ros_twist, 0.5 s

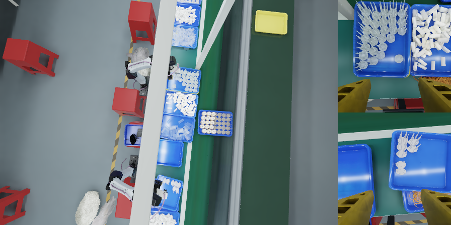R 288 -448 301, 48 -4 -88, -6 -100 2, 59. L 273 446 293, 44 -2 -90, 1 -100 3, 60. Camera 303 -4 1453, -1 11 -99, 99 12 0

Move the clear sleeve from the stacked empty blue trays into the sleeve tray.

right_twist: {linear: {x: 0.000, y: 0.003, z: 0.000}, angular: {x: 0.01, y: 0.00, z: 0.02}}
right_gripper: {position: 0.060}
left_twist: {linear: {x: 0.000, y: 0.000, z: 0.000}, angular: {x: 0.00, y: 0.00, z: 0.00}}
left_gripper: {position: 0.060}
